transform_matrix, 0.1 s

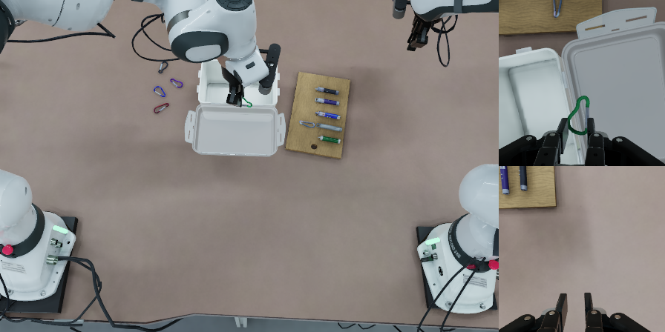R 547 -444 159, 0 0 -100, 98 -17 0, 23. L 354 30 155, 0 -1 -100, -98 20 -1, 25. Camera -271 -11 1123, 41 1 -91, 3 -100 1
right matrix: 0.173 0.985 -0.004 0.547 0.985 -0.173 -0.005 -0.444 -0.005 -0.003 -1.000 0.159; gripper: 0.023
left matrix: -0.196 -0.981 0.005 0.354 -0.981 0.196 -0.010 0.030 0.009 -0.006 -1.000 0.155; gripper: 0.025

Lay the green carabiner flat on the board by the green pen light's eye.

right matrix: 0.173 0.985 -0.003 0.547 0.985 -0.173 -0.006 -0.444 -0.006 -0.002 -1.000 0.159
left matrix: -0.152 -0.988 -0.003 0.346 -0.988 0.152 -0.001 -0.010 0.002 0.002 -1.000 0.162; gripper: 0.000
